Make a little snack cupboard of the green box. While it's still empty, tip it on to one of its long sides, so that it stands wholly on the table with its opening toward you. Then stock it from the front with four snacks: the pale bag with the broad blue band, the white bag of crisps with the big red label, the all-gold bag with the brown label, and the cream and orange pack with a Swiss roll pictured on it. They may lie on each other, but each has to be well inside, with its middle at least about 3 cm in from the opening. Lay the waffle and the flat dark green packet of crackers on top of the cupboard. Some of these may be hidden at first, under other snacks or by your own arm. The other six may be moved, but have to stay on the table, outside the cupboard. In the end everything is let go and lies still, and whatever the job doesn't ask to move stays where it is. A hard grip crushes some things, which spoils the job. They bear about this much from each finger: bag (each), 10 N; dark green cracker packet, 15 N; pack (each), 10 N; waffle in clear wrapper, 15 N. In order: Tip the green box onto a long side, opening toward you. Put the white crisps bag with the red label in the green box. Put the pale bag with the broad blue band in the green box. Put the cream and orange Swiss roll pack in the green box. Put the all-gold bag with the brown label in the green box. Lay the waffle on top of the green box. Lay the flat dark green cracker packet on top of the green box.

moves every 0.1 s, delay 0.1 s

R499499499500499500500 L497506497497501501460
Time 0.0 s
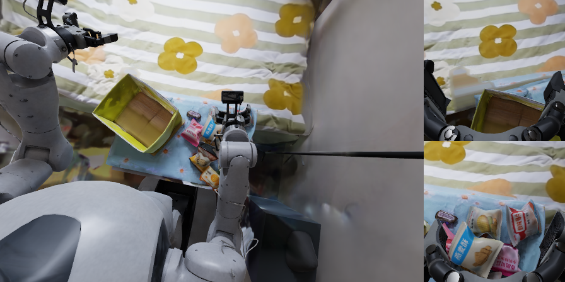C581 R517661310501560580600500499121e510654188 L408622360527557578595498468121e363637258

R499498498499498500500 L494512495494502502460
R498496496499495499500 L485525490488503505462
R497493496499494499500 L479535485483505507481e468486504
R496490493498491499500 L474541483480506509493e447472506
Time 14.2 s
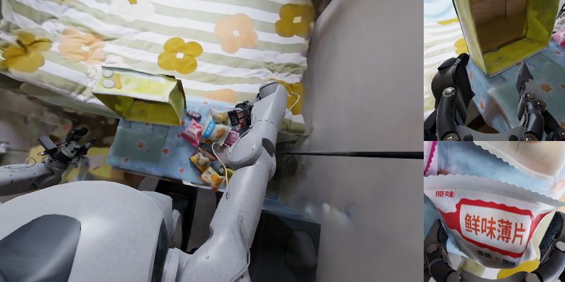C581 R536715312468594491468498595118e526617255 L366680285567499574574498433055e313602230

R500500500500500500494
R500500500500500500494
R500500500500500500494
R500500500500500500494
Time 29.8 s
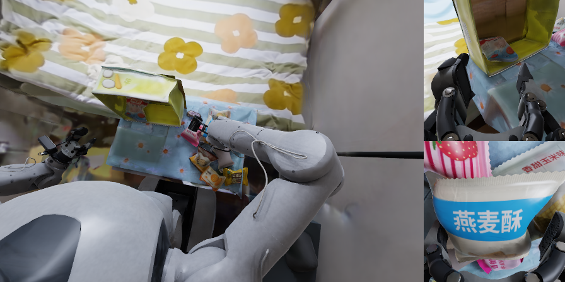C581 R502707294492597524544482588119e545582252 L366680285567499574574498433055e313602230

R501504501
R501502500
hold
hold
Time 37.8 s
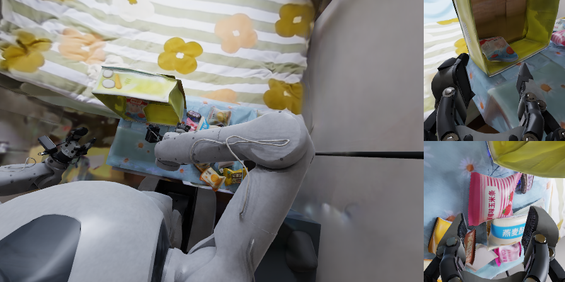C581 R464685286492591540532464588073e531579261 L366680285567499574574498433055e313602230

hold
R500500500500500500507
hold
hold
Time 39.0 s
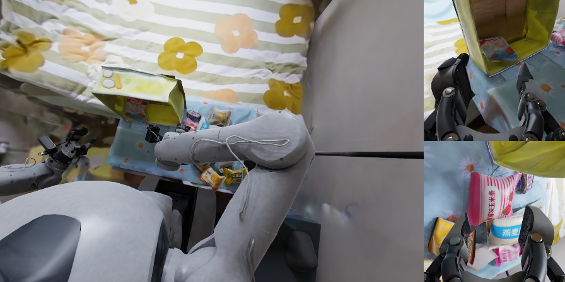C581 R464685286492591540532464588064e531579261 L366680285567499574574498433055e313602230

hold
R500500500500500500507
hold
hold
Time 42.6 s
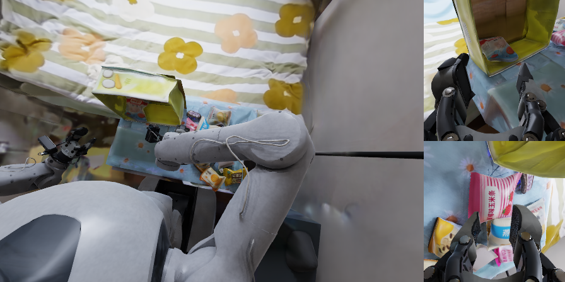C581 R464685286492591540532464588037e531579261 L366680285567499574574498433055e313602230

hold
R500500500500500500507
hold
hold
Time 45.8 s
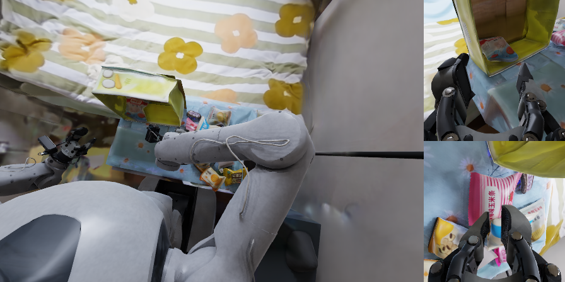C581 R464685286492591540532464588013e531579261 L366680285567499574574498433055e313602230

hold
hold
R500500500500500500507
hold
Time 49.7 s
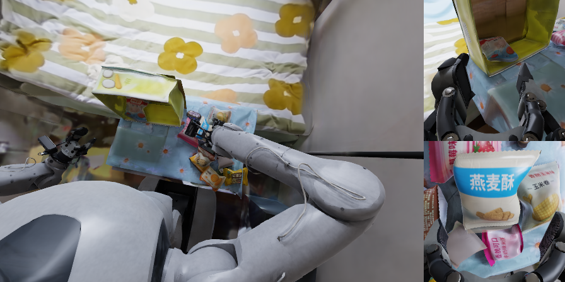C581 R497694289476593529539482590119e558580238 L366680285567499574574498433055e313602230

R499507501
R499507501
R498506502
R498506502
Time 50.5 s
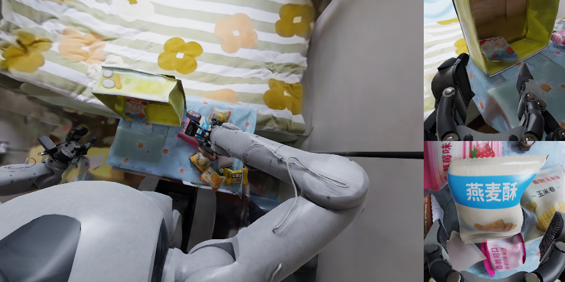C581 R495699290475592529539482590119e556584241 L366680285567499574574498433055e313602230

R498507502
R498506501
R498506501
R498507502
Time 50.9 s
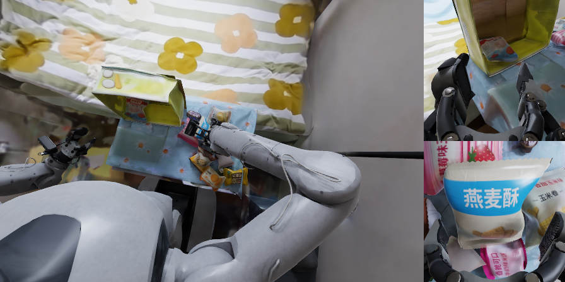C581 R495701291475592529539482590119e555585242 L366680285567499574574498433055e313602230

R498507502
R498507501e499508500
R498507501e500508500
R500507500
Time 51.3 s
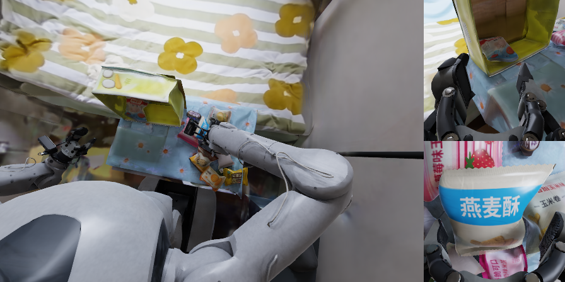C581 R494704292475592530539482590119e554587244 L366680285567499574574498433055e313602230

R500507501
R498506501
R497507501
R498507502
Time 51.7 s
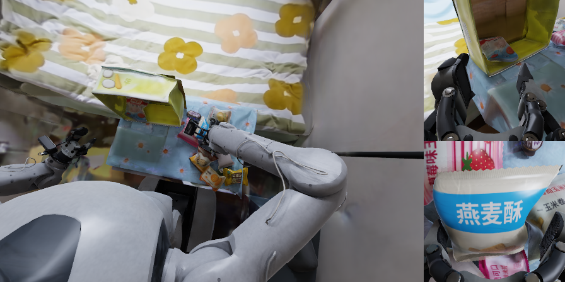C581 R493706293475592529539482590119e553590244 L366680285567499574574498433055e313602230

R498507502
R499504500
hold
hold
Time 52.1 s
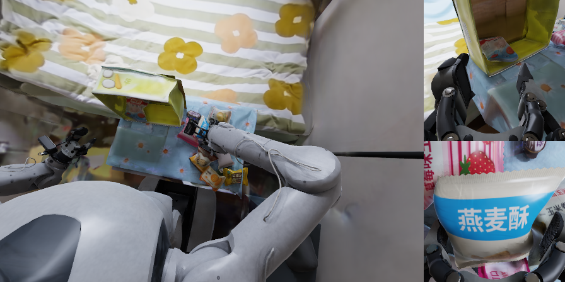C581 R493708293475592529539482590119e552591245 L366680285567499574574498433055e313602230

hold
R500500500500500500495
R500500500500500500495
R500500500500500500494
R500500500500500500494
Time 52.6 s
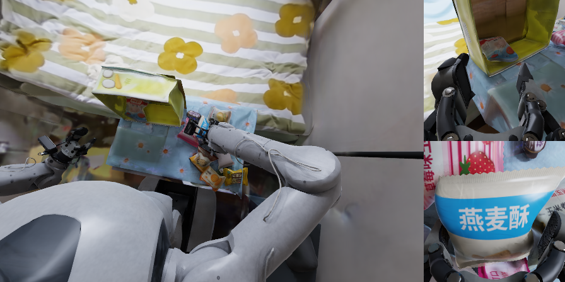C581 R493708293475592529539482590115e552591245 L366680285567499574574498433055e313602230

R500500500500500500494
R500500500500500500494
R500500500500500500494
R500500500500500500494
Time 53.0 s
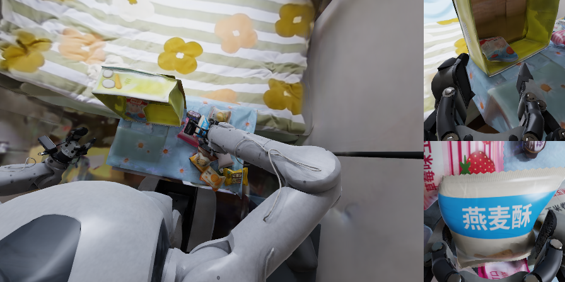C581 R493708293475592529539482590107e552591245 L366680285567499574574498433055e313602230

R500500500500500500494
R500500500500500500494
R500500500500500500494
R500500500500500500494
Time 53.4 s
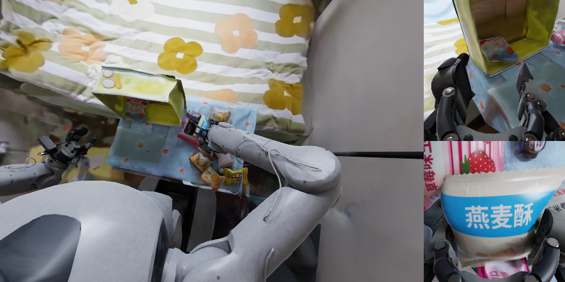C581 R493708293475592529539482590101e552591245 L366680285567499574574498433055e313602230

R500500500500500500494
R500500500500500500494
R500500500500500500495
R500500500500500500507
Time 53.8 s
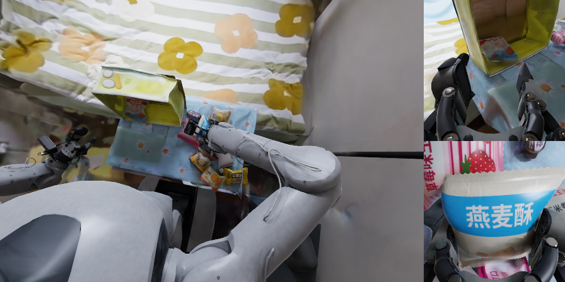C581 R493708293475592529539482590099e552591245 L366680285567499574574498433055e313602230

hold
hold
R500496499
R501492499
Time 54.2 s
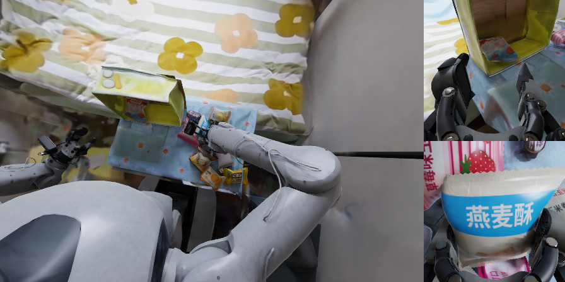C581 R493708293475592529539482590099e552591245 L366680285567499574574498433055e313602230

R503483499
R504476499
R503475499
R503478500
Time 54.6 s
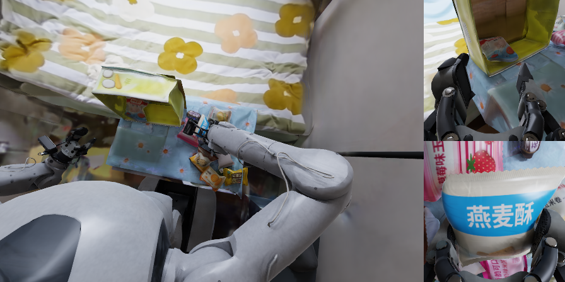C581 R493702292475592529539482590098e554587243 L366680285567499574574498433055e313602230

R503485500
R502490501e506498492
R502495500e504501494
R501498500
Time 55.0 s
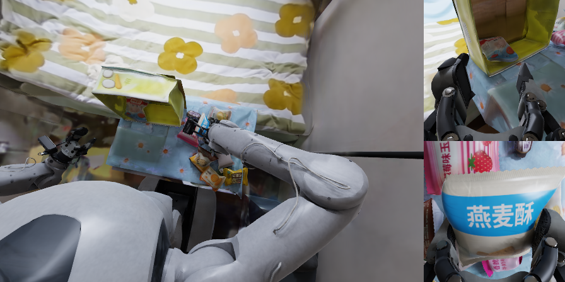C581 R494696292475592529539482590098e556584241 L366680285567499574574498433055e313602230

R501500499
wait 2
R492498497501500499500
R483496495503499498500
R461491489505496495500
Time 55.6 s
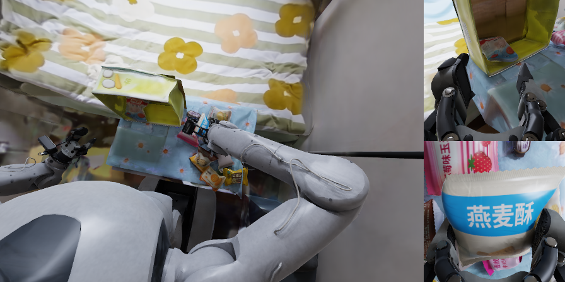C581 R492696292476592531540480590098e555585241 L366680285567499574574498433055e313602230

R447488484506494493500
R433486482507492493500
R432486485508492492500e454514539
R428485490508491492500e444516539
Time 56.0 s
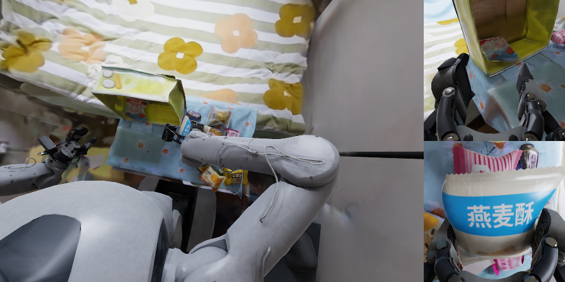C581 R473691287485591540532466589098e544586252 L366680285567499574574498433055e313602230

R427485495508492492500
R429486506509491492500
R431487514510491491500
R448499527508494493500
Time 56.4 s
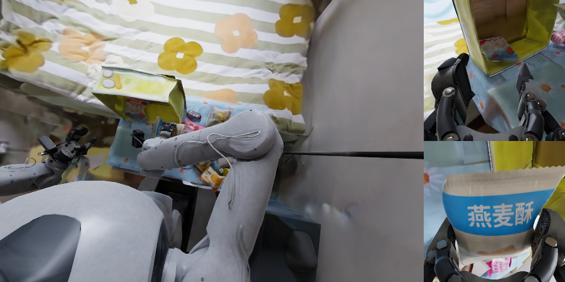C581 R447685288493587549518453586097e520590265 L366680285567499574574498433055e313602230

R460511535506495496500e461519504
R483522540503499498500e482524499
R495528537500501499507
R503529538
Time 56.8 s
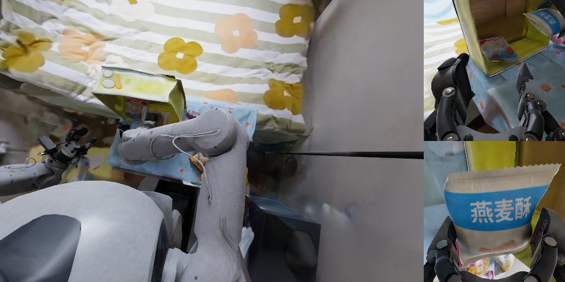C581 R434690302495584555510446584096e504596268 L366680285567499574574498433055e313602230

R503529536
R503525531500500500507
R500500500
R500500500
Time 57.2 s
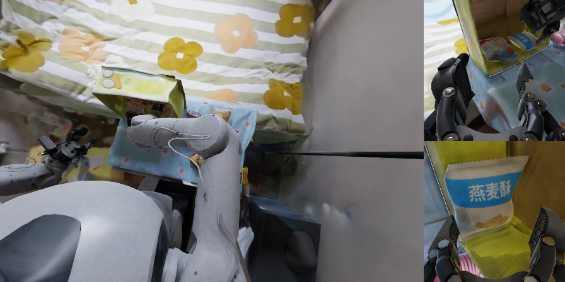C581 R435700314495584555510446584093e501602266 L366680285567499574574498433055e313602230

R498503505500499501507
R503503507
hold
R500500501500500500507
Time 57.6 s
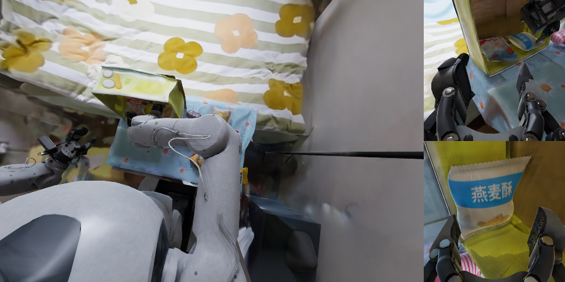C581 R435700314495584555510446584090e501602266 L366680285567499574574498433055e313602230

hold
hold
R499500500500500500507
hold
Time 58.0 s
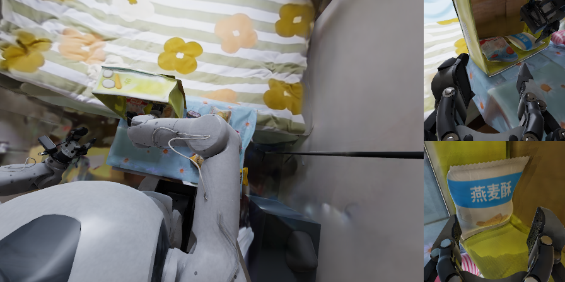C581 R435700314495584555510446584087e501602266 L366680285567499574574498433055e313602230

hold
R500500499500500500507
hold
hold
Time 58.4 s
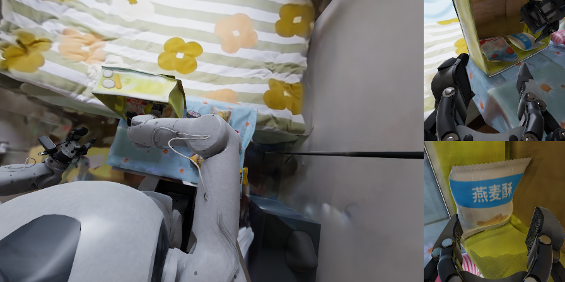C581 R435700314495584555510446584084e501602266 L366680285567499574574498433055e313602230

R500500500500500500507
hold
hold
R500500500500500500507
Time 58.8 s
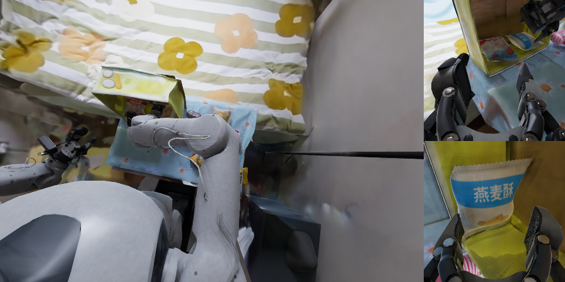C581 R435700314495584555510446584081e501602266 L366680285567499574574498433055e313602230

hold
hold
R500500500500500500507
hold
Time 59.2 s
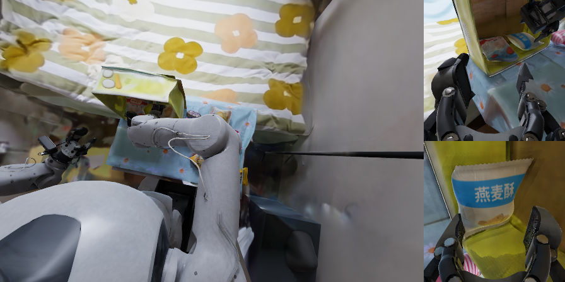C581 R435700314495584555510446584078e501602266 L366680285567499574574498433055e313602230

hold
R500500500500500500507
hold
hold
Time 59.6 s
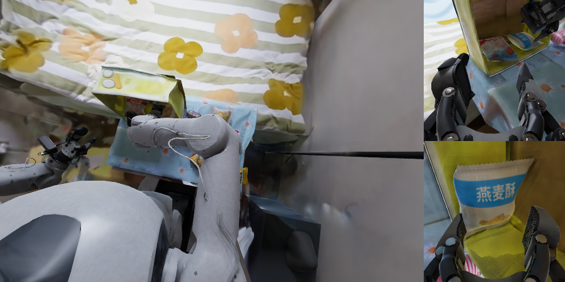C581 R435700314495584555510446584075e501602266 L366680285567499574574498433055e313602230

R500500500500500500507
hold
hold
R500500500500500500507
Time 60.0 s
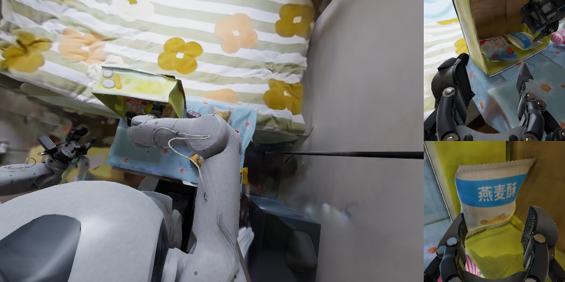C581 R435700314495584555510446584072e501602266 L366680285567499574574498433055e313602230

hold
hold
R500500500500500500507
hold
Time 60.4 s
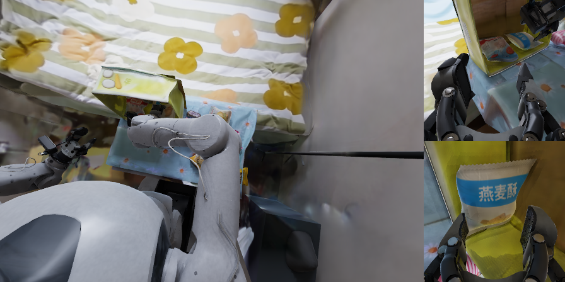C581 R435700314495584555510446584069e501602266 L366680285567499574574498433055e313602230

hold
R500500500500500500507
hold
hold
